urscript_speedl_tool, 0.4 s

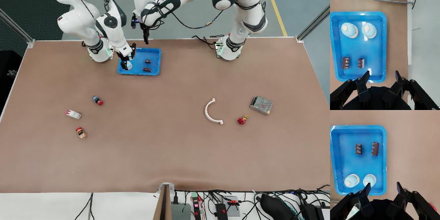R -287 920 692, 0 100 -1, -3 -1 -100, 80. L -150 922 926, 0 100 0, 4 0 100, 80. Camera 1051, -2 94 35, 100 2 0

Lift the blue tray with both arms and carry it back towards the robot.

speedl(in_tool([-0.001, 0.000, 0.001, 0.00, 0.00, 0.00]), a=5) # right
rq_move(26) # right
speedl(in_tool([0.004, 0.000, 0.000, 0.00, 0.00, 0.00]), a=5) # left
rq_move(27) # left
